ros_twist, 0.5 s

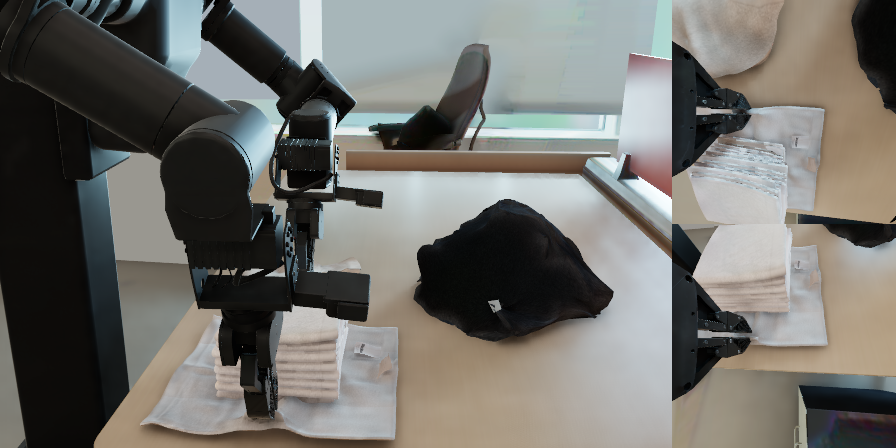R 276 -461 40, 0 34 -94, 0 -94 -34, 9. L 278 -161 39, 1 -34 -94, 1 -94 34, 9. Camera 428 -1133 478, -10 95 -29, 100 10 0

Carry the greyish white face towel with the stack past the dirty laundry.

right_twist: {linear: {x: 0.000, y: -0.003, z: -0.023}, angular: {x: 0.00, y: 0.00, z: 0.00}}
right_gripper: {position: 0.000}
left_twist: {linear: {x: -0.001, y: 0.004, z: -0.024}, angular: {x: 0.00, y: 0.00, z: 0.00}}
left_gripper: {position: 0.000}
